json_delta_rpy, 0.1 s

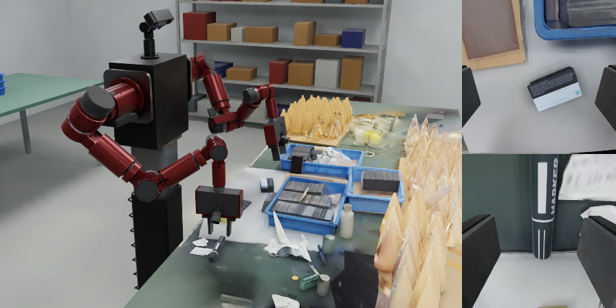R 412 -326 70, 1 0 -100, -100 -10 -1, 52. L 466 232 155, 20 -1 -98, -5 -100 0, 78. Camera 945 -1676 869, -32 88 -34, 94 34 0

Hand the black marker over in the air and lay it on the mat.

{"right": {"position": {"x": -0.5, "y": 5.0, "z": -13.1}, "grip": 0.64}}
